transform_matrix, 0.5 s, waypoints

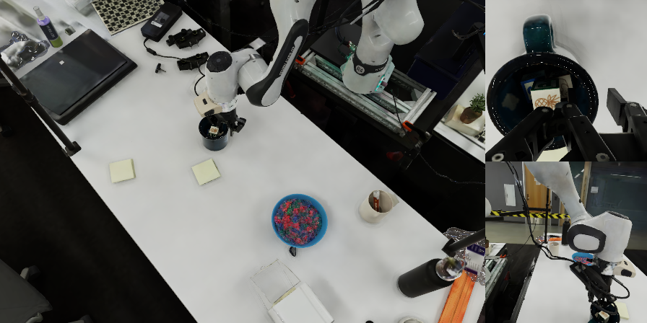R 525 -217 87, 0 1 -100, -36 93 1, 37. Camera 1008 279 1188, -35 -30 -89, -66 75 0
matrix: -0.931 -0.364 -0.004 0.525 -0.364 0.931 0.010 -0.217 0.000 0.010 -1.000 0.087; gripper: 0.037

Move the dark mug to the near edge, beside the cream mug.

matrix: -0.926 -0.378 -0.007 0.528 -0.378 0.926 0.000 -0.220 0.006 0.003 -1.000 0.087; gripper: 0.033
